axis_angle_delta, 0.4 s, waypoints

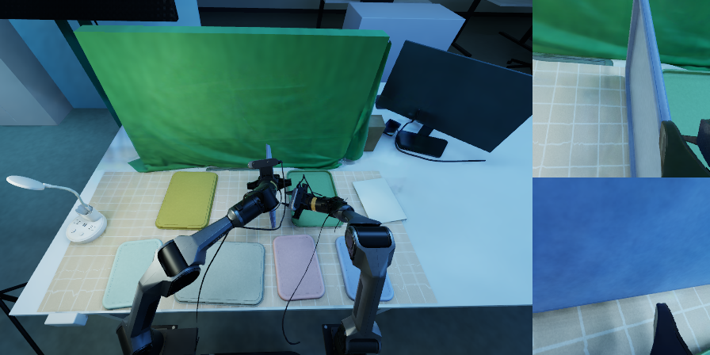R 483 -137 78, 48 72 -50, 86 -30 40, 39. L 462 -66 238, 79 -11 -61, 0 -99 17, 20. Camera -43 -36 870, 63 -2 -78, 0 -100 2

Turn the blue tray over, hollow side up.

right position: 1.4 0.0 3.9; rotation: -0.09 -0.82 0.56 20.0; gripper: 6.6
left position: -0.2 -1.0 -0.7; rotation: -0.97 0.22 0.03 1.5; gripper: 2.0
